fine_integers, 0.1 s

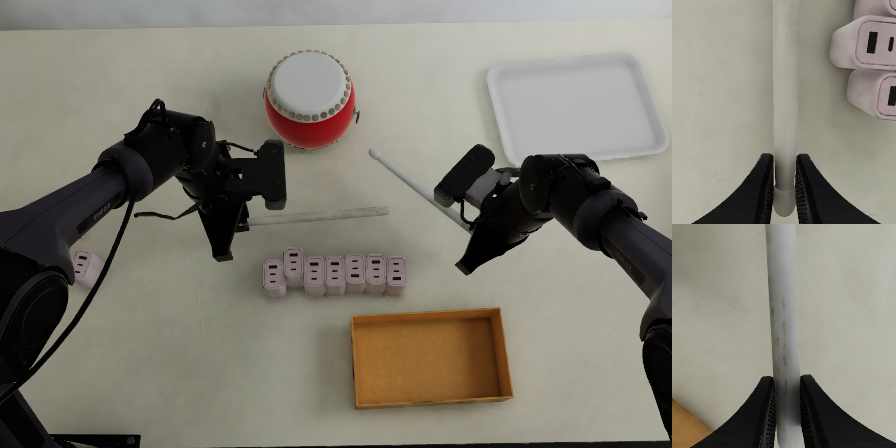R 326 -192 86, 12 13 -98, 77 -64 1, 12. L 335 143 80, 0 -17 -99, -99 -14 2, 12. Camera 17 -13 858, 38 3 -93, 5 -100 -1
32629,-19173,8600,-27782,-13011,-2576,1226,33490,14330,7956,22706,-19750,1690,1167

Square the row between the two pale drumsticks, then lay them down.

32877,-17124,8785,-25114,-17317,-2301,0,28859,13428,8338,22137,-20475,1866,0
